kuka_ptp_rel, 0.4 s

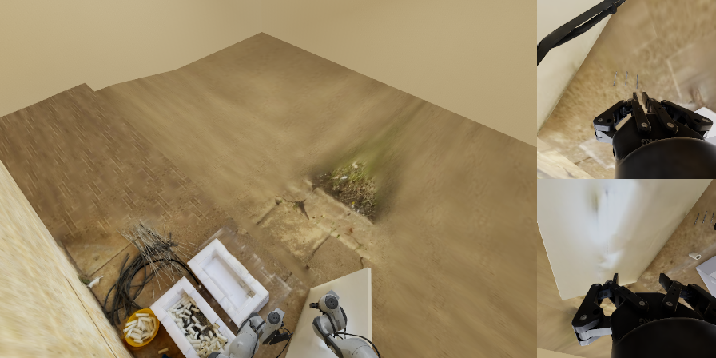R joints 42 -16 -41 -147 -19 143 21, 475 -281 217, 17 -1 -99, 8 100 0, 88. L joints 2 16 -33 -141 18 153 -57, 400 21 56, 0 -1 -100, -19 98 -1, 17. Camera 81 79 2026, 63 -5 -78, -7 -100 0

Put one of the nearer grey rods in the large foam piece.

R: GRIP(87.4)
L: PTP_REL {A1 -1.13, A2 0.48, A3 0.68, A4 -0.79, A5 1.07, A6 1.19, A7 -1.54}
L: GRIP(17.7)
